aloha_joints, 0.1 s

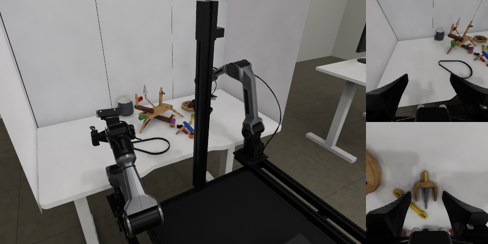R joints 14 107 -70 -3 56 91, 341 -242 25, 1 -4 -100, -97 -23 0, 70. L joints -4 1 -29 -2 63 6, 111 295 190, 84 -6 -54, -10 -99 -4, 100. Camera -711 420 705, 77 -40 -50, -46 -89 0
[-0.076, 0.024, -0.510, -0.038, 1.097, 0.099, 1.00, 0.237, 1.862, -1.217, -0.059, 0.982, 1.586, 0.70]

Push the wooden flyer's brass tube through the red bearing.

[-0.076, 0.024, -0.510, -0.038, 1.097, 0.099, 1.00, 0.234, 1.885, -1.211, -0.069, 0.950, 1.586, 0.71]
